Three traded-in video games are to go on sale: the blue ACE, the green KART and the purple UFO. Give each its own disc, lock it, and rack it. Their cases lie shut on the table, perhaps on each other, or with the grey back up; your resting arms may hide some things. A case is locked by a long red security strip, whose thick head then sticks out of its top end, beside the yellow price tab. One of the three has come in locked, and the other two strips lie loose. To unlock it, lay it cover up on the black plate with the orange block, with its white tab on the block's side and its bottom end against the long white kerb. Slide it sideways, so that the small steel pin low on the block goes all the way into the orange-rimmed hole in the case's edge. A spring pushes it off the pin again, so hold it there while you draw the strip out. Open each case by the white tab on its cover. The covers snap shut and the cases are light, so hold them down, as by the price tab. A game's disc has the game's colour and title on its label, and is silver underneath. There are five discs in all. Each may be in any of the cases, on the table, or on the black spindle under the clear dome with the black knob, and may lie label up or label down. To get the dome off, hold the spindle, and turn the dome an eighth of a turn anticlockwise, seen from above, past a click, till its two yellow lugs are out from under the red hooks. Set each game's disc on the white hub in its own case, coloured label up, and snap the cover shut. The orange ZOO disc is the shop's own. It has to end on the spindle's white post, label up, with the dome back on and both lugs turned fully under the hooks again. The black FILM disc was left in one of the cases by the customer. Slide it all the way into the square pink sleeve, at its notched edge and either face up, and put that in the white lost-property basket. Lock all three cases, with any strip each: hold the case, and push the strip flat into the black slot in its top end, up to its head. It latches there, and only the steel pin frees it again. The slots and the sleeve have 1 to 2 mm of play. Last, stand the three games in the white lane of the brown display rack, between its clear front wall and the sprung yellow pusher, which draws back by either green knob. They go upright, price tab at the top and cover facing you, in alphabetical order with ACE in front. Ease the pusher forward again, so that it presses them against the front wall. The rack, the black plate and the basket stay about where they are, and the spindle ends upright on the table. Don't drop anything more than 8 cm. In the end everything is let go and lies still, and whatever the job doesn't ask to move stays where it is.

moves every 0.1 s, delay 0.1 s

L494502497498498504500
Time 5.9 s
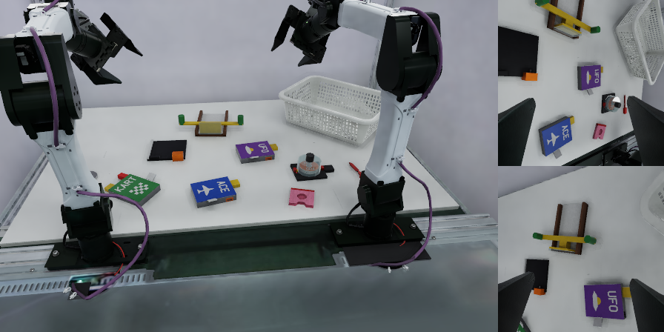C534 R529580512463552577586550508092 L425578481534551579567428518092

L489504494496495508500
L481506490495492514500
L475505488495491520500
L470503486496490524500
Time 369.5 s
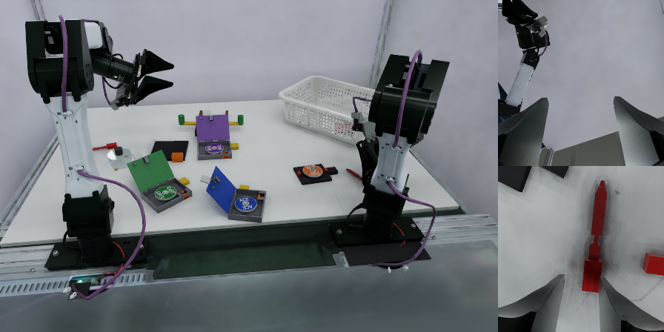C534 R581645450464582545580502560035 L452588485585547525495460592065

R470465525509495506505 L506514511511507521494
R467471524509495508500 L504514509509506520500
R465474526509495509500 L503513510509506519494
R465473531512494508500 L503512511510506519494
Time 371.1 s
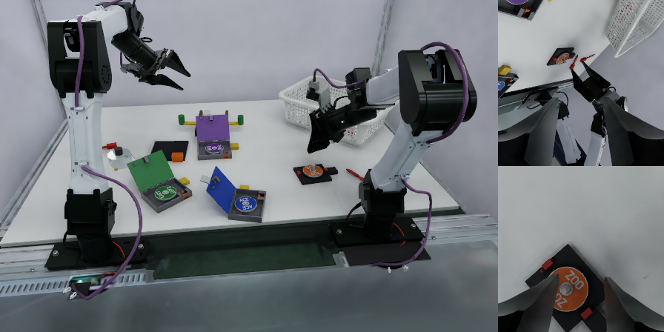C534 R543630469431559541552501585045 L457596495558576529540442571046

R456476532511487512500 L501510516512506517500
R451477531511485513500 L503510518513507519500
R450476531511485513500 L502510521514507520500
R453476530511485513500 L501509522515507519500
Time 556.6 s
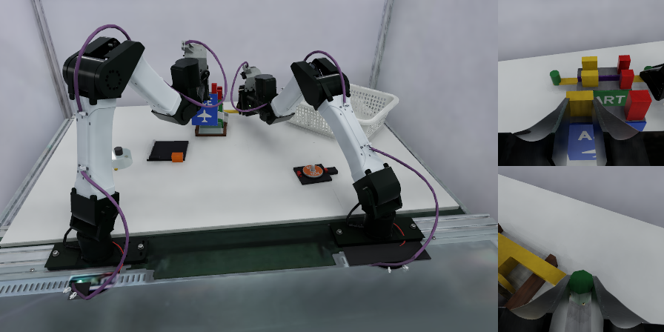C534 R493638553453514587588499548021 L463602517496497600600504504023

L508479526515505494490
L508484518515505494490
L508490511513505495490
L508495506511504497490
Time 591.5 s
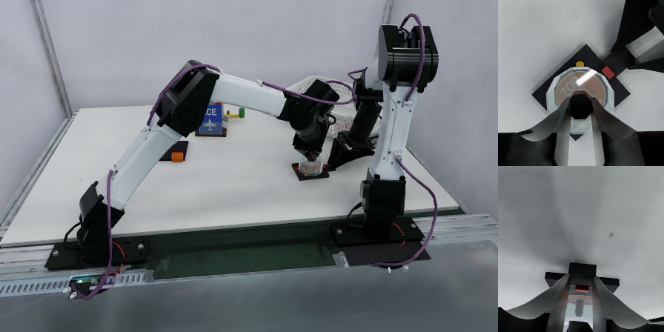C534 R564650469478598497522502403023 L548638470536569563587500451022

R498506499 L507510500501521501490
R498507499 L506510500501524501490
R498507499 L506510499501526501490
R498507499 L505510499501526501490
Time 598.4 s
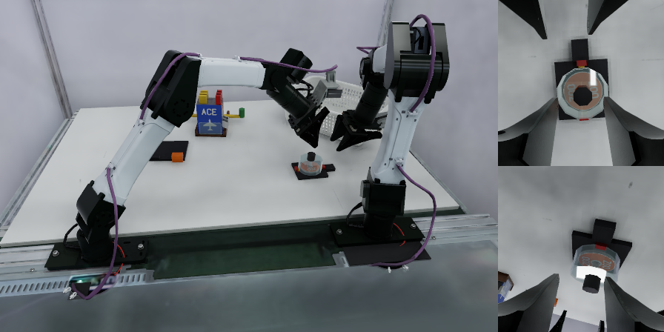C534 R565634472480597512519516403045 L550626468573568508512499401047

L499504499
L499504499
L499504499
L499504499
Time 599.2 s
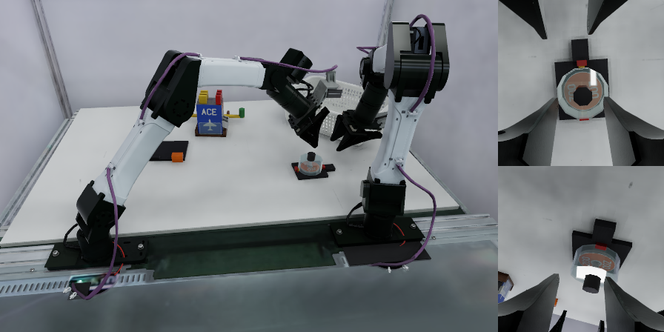C534 R565634472480597512519516403045 L550626468573568508512499401047

L499504499
L499504499
L499504499
L499503499
done
